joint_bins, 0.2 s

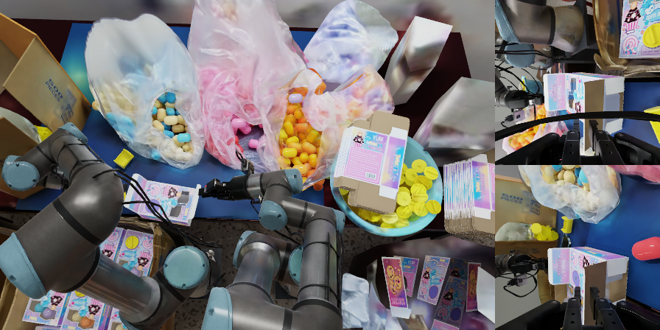R joints 74 -116 156 -103 -30 154, 237 141 132, 2 89 -45, -8 -44 -89, 16. L joints 137 -72 106 -72 -126 71, 253 405 136, -2 -87 -50, 9 50 -86, 16. Camera -103 0 1209, 38 0 -93, 0 -100 0

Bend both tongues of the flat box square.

142 116 128 100 116 171 0 123 114 136 111 135 114 0
